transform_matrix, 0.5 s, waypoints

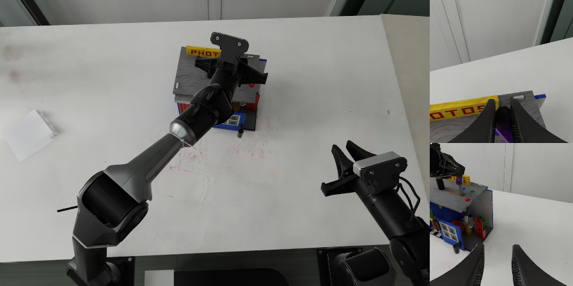R 223 -231 304, 89 25 -38, 27 -96 -1, 25. L 483 -36 251, 82 -28 -50, -32 -95 0, 13. Camera 4 38 957, 35 -2 -94, -3 -100 1
right matrix: 0.366 0.272 0.890 0.223 0.097 -0.962 0.254 -0.231 0.926 -0.006 -0.378 0.304; gripper: 0.025
left matrix: 0.474 -0.317 0.822 0.483 -0.154 -0.949 -0.277 -0.036 0.867 0.005 -0.498 0.251; gripper: 0.013

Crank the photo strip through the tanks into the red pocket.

right matrix: 0.365 0.272 0.890 0.223 0.097 -0.962 0.254 -0.231 0.926 -0.006 -0.378 0.305
left matrix: 0.472 -0.325 0.819 0.483 -0.163 -0.946 -0.282 -0.037 0.866 0.000 -0.500 0.228; gripper: 0.000
